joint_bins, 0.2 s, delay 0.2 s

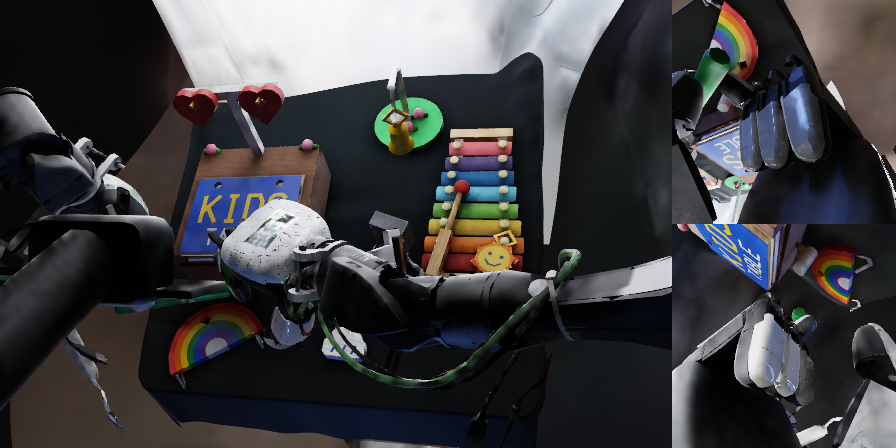R joints -31 -69 38 37 25 -100, 296 77 102, -24 51 -82, -69 -69 -23, 38, tips 12 99 76, 12 36 81, 17 73 10, 36 72 1, 51 71 -11. L joints 1 -49 49 20 87 -2, 293 200 128, -30 -69 -66, 50 47 -73, 14, tips 39 -90 71, 37 -49 73, 22 -73 14, 35 -72 0, 48 -70 -14. Camera -5 -194 724, 53 26 -80, 14 -97 -22

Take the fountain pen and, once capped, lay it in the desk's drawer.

136 122 135 128 110 127 161 128 131 128 128 125 129 128 128 128 128 128 128 128 128 128 120 124 149 132 129 144 0 128 128 128 128 128 128 128 128 128 128 128 128 128 128 128
